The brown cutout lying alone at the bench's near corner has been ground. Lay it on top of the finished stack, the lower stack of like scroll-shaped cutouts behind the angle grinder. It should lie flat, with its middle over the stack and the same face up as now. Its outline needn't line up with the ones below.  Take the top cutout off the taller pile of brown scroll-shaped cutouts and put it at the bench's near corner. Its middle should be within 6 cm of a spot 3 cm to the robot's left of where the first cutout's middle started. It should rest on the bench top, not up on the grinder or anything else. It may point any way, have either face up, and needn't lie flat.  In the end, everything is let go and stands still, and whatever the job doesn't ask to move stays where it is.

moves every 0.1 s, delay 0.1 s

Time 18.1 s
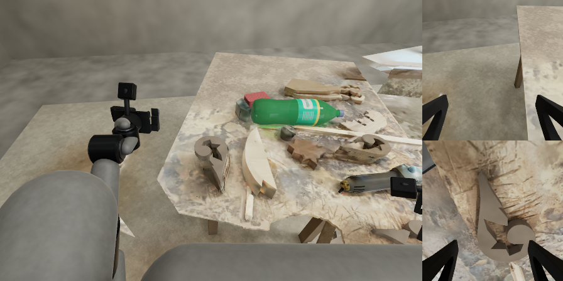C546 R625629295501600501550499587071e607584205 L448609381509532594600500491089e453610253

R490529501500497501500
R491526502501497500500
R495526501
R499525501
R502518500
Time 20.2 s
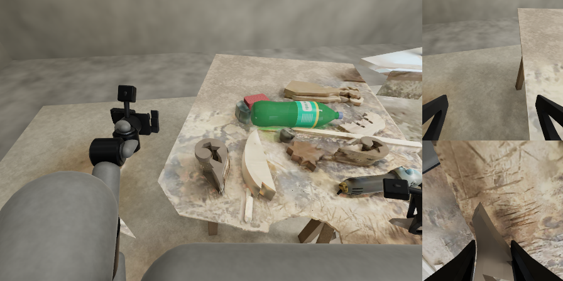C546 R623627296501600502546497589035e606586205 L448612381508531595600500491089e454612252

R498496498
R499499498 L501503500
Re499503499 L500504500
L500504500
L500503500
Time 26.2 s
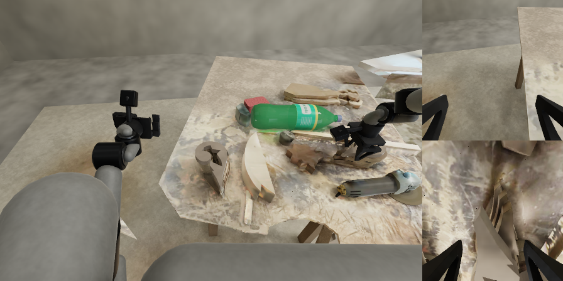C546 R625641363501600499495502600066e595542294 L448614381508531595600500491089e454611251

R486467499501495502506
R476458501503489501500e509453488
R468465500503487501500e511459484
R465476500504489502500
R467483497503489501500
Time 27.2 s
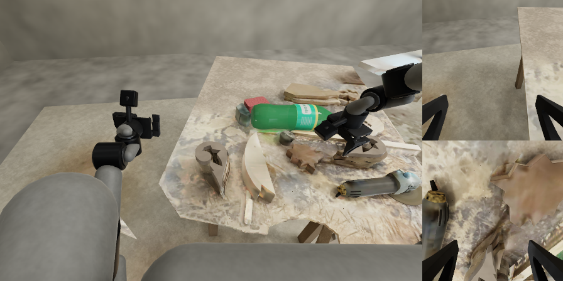C546 R599625355501600497460503592071e598520287 L448614381508531595600500491089e454611251

R465487497502487501500e514498487
R466488496502488502500
R468491492501488501500
R466492493501488501500e505499495
R463489496502487501500e506502495
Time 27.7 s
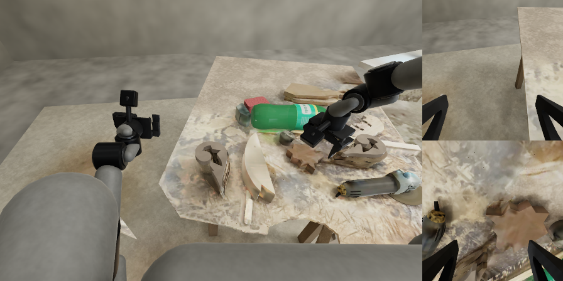C546 R582622350501600498441502581071e600517284 L448614381508531595600500491089e454611251

R465491494501488502500
R468495491500489501500
R466494493501488501500
R463494492501486501500e500504501
R464493492501487501500e502508501
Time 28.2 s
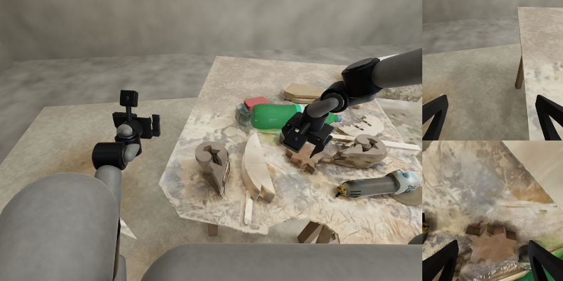C546 R563618347501600500423500564071e599517284 L448614381508531595600500491089e454611251

R465496490499488501500
R466497490499487501500
R466496490500487501500e495506506
R463494490500487501500e496507505
R464497488499487501500
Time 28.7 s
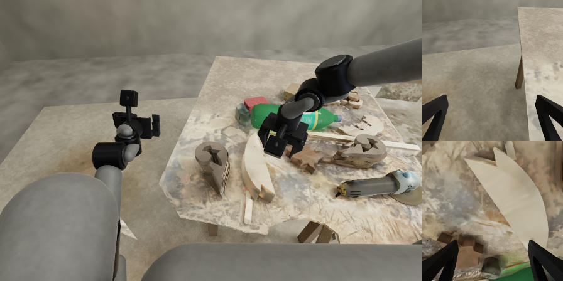C546 R546616343500600500411500546071e596519287 L448614381508531595600500491089e454611251

R466497489499487501500
R464495489500487501500
R463494490500487501500e489506509
R464494491499487502500e491509509
R466496490499487501500
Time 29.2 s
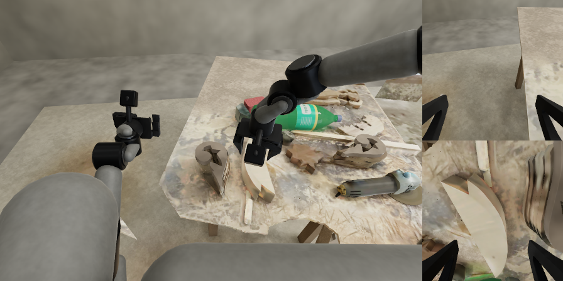C546 R530615338500600500404500527071e591520290 L448614381508531595600500491089e454611251

R466496490500487500500
R465494490500487501500
R478495495499492501500e494508505
R483496496499494501500e497510504
R483497494499494501500
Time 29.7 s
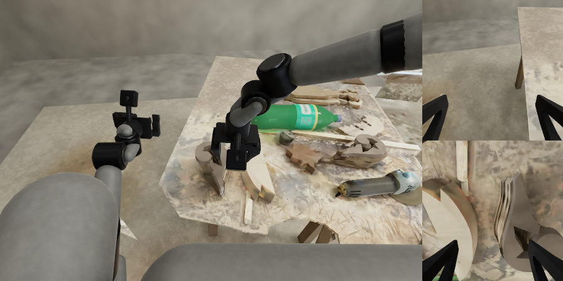C546 R516614334500600499400500509071e584524295 L448614381508531595600500491089e454611251

R482495496500494501500
R484496495500494501500
R489498496499495501500
R491497497499496501500
R490496498500497502500
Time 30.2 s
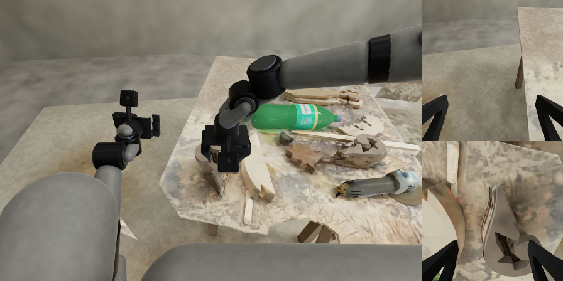C546 R510614332500600499400500501071e584530296 L448614381508531595600500491089e454611251

R491497498500497501500
R491496497500496501500
R492497498499497502500
R495498498
R497496501
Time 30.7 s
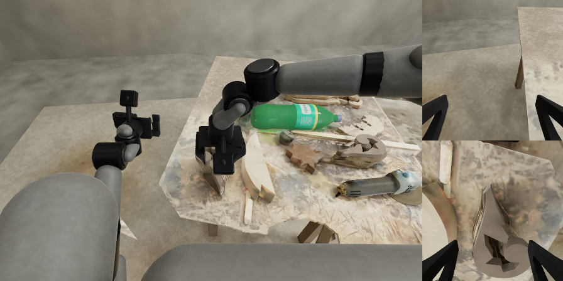C546 R507613331500600499400500497071e585538297 L448614381508531595600500491089e454611251

R497497501
R498499499
R498498499 L500498500
R498498499
R498498500
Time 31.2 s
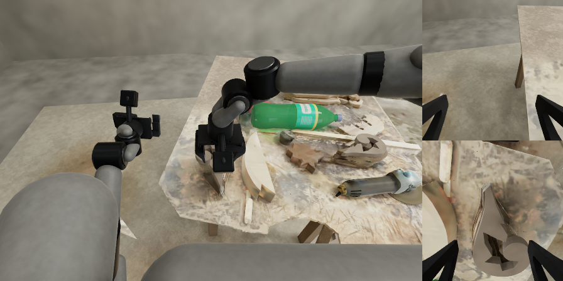C546 R507612331500600499400500497071e585538297 L448614381509532594600500491089e454611251

hold
hold
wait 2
R502513501501500499500
R503524503
R504529504 L499502501
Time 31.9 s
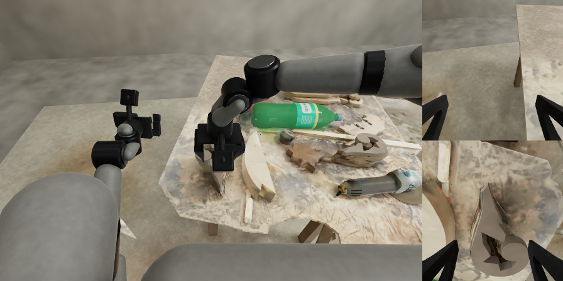C546 R507612332499600499400499496071e585538297 L449611380509532594600499490089e454611252

R503525503501500499500 L499503501
R502521502
R501518501 L499497500
R501517501 L500495500
R502515500 L500499500
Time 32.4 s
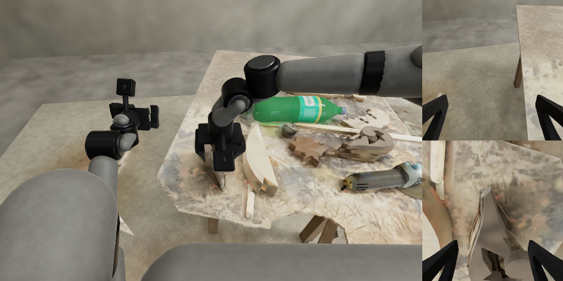C546 R507612332500600501400500495071e585538297 L449605381509532594600500490089e453610254

R501511500
R501510501 L499496500
R501510501 L500497500
R501512500e500505500 Le499504502
R501510501
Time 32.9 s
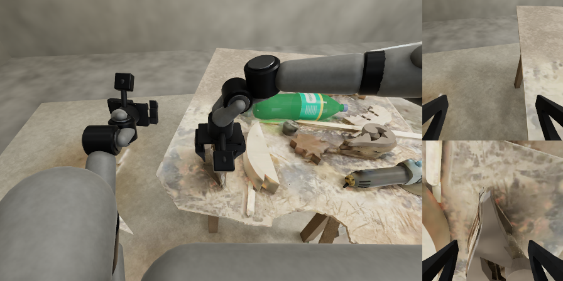C546 R507612332500600501400500495071e585538297 L449602381509532594600500491089e453609255

R501508501
R501505501
R501504501
R501504501
R501504501
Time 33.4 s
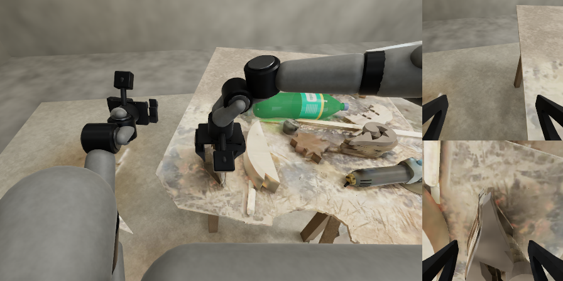C546 R507612333500600501400500496071e585538297 L449600381509532594600500491089e453609255

R500503500
hold
hold
hold
hold
R500501500500500500460
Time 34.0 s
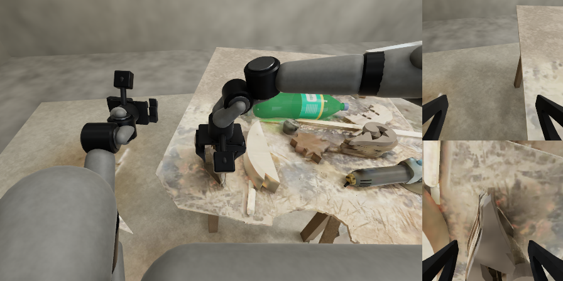C546 R507613332500600501400500496071e585538297 L449600381509532594600500491089e452609255

R500501500500500500460
R500501500500500500460
R500501500500500500463
R500501500500500500464
R500501500500500500464
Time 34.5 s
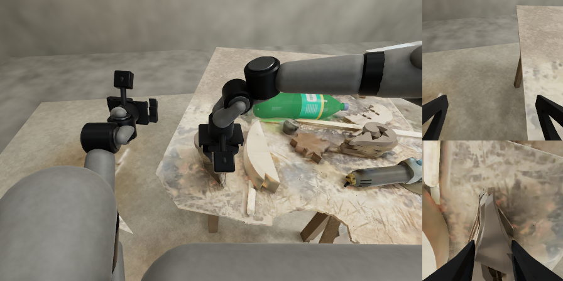C546 R507613332500600501400500496037e585537296 L449600381509532594600500491089e452609255

R500494501
R500487501
R500477500e496471498
R501470502e494461496
R499476503
R499491501
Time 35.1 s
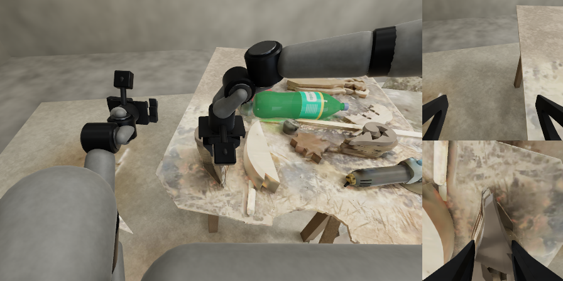C546 R507605333501600500400501496037e584530296 L449600381509532594600500491089e452609255

hold
R499501498
R499501498
R499501498
hold
hold
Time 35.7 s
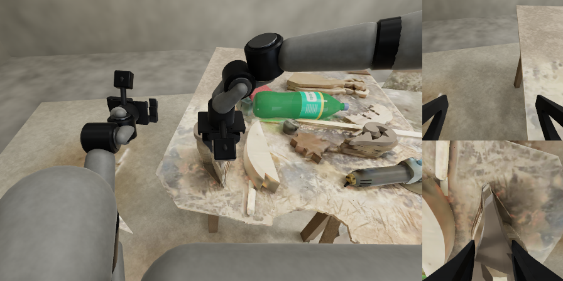C546 R507603333501600501400501496037e584527295 L449600381509532594600500491089e452609255

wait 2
R514501496500506500490
R529502492500511500490
R536501493501513500490e528488481
R538501496501514500490e526484479
R536497497502514500490
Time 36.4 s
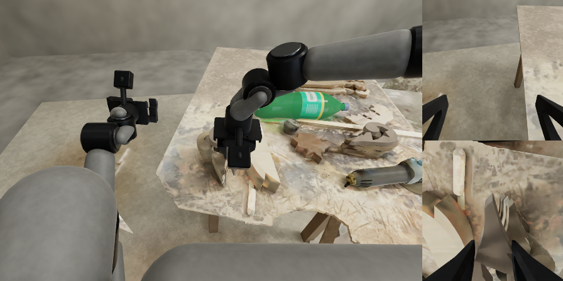C546 R518606328500600498400500509037e593527290 L449600381509532594600500491089e452609255

R533495498502513501490
R534498496501513500490
R538502494501514499490e525498475
R536501495501513499490e524499474
R534498497503513500490
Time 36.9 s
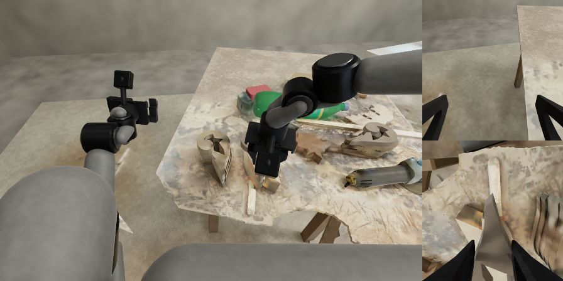C546 R535607323499600498405500530037e607526278 L449600381509532594600500491089e452609255

R536499496502514500490
R537502493501514499490
R536502493501513499490
R536501494502513499490
R535501494501514500490
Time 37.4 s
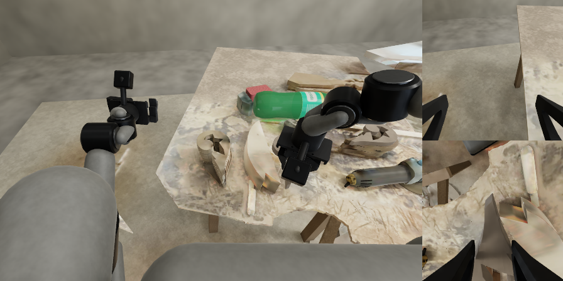C546 R554607319500600500414500552037e620538259 L449600381509532594600500491089e452609255

R534502492501514500490
R535503491501514500490
R534505489500514500490
R533506487500513500490
R533507486500513500490
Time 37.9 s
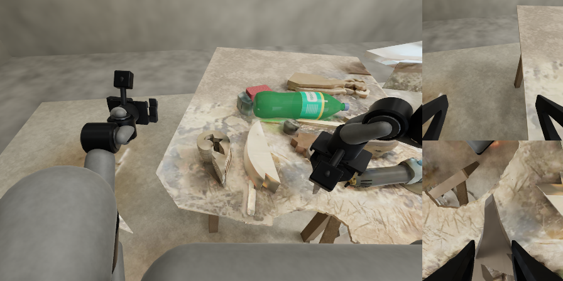C546 R570608315500600500427499569037e624556241 L449600381509532594600500491089e452609255

R532508485500513500490
R533507484500513500490
R534506483500513500490
R533507483500513500490
R534508484499513499490
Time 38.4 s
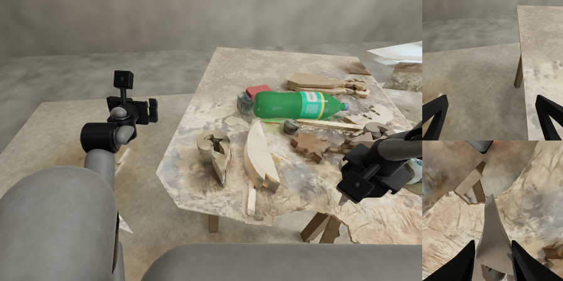C546 R587611307499600502446498584037e618570221 L449600381509532594600500491089e453608255

R534509482499513499490
R533504483499513500490
R533500483499513500490 L500502498
R535499483500514499490
R532500484500513500490
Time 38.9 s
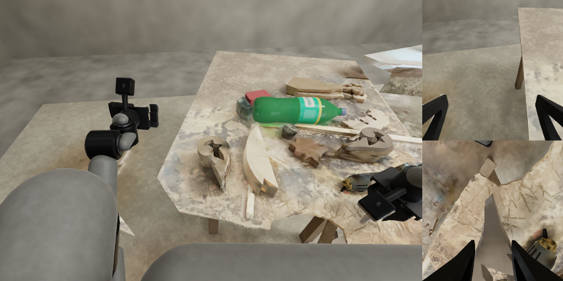C546 R603624299501600502465498594037e610582208 L448606381508531595600500491089e453611253

R528508486499512500490 L501504500
R526518486499511500490 L501506500
R518518489499508500490 L501507499
R512521494500505500490 L501505499
R506524498
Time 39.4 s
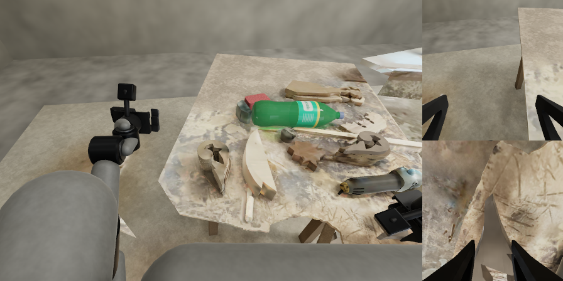C546 R614634293501600501480499598037e603587202 L448609381508531595600500491089e454611252

R504524499
R505518499
R503513499
R502510500
R502509500e494506502
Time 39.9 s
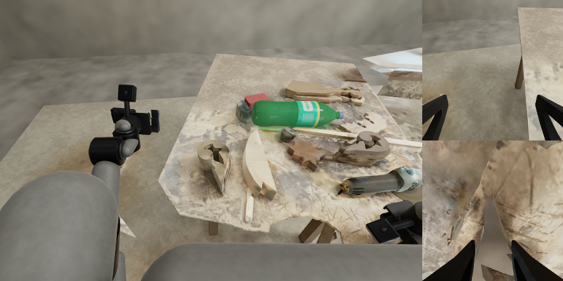C546 R615643292500600501480499598037e602588202 L448610381508531595600500491089e454611252

R502508500e492508502
R502506501
R504504502
R502503501
R502503501
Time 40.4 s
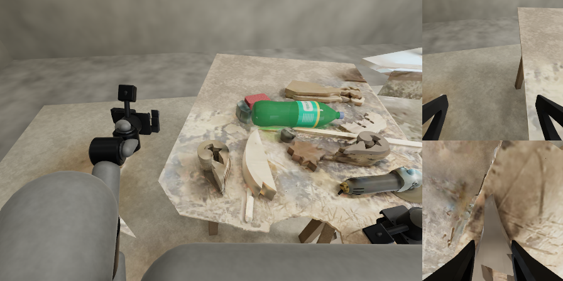C546 R615648292500600500480500598037e600591202 L448610381508531595600500491089e454611252

R502506500e494505502
R501506499e493506502
R501505498499501500528
R501504497499501500528
R501503497498501500525
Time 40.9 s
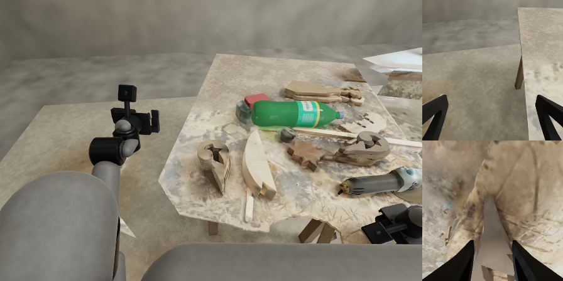C546 R615649293501600502480499598057e599592203 L448610381509531595600500491089e454611252

R501500498499501500506
hold
hold
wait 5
R501475500500500500527
R501451500500500500527
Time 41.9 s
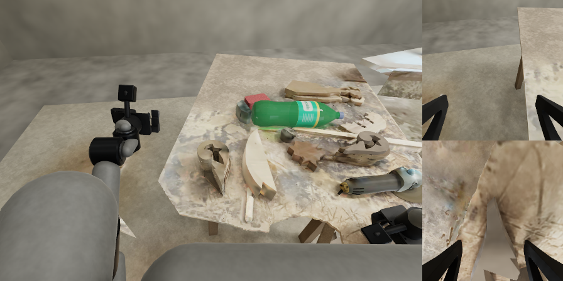C546 R615648291499600498481501598075e599591203 L448610381509531595600500491089e454610252

R501437503502499499515
R497440506504499500500
R497466500499499499500
R495489497497499500500 L500498500
R497495497 L500494501
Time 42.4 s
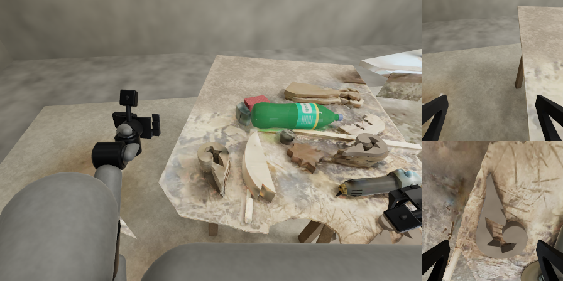C546 R616629292500600502481498598088e602588202 L448614381508532594600500491089e454612251

R499496500 L500498501
R499498500
R499498500
R499498499
hold
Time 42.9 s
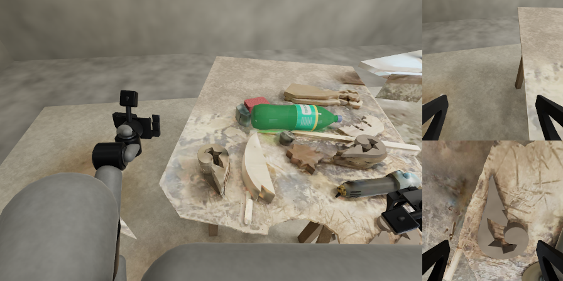C546 R616630292500600502481498598088e602587202 L448614381508531595600500491089e454611251

R500498499
R500498500
hold
hold
hold
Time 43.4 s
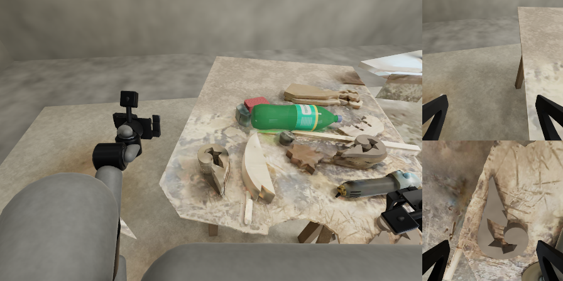C546 R616630293501600502481498598088e602587202 L448614381508531595600500491089e454611251

hold
hold
hold
hold
hold
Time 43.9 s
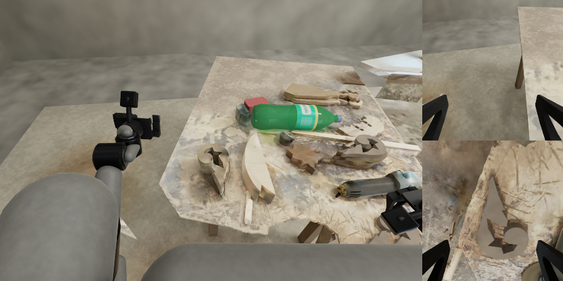C546 R616630293501600502481498598088e602587202 L448615381508531595600500491089e454611251

hold
hold
hold
hold
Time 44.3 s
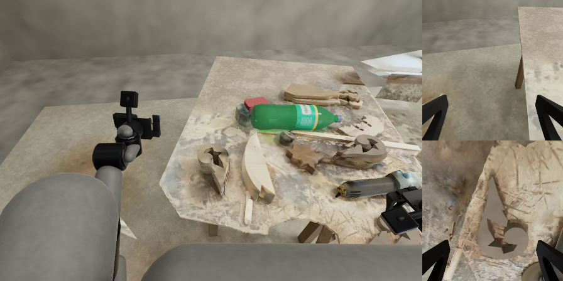C546 R616630293501600502481498598088e602587202 L448615381508531595600500491089e454611251

hold
hold
hold
hold
hold
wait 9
done
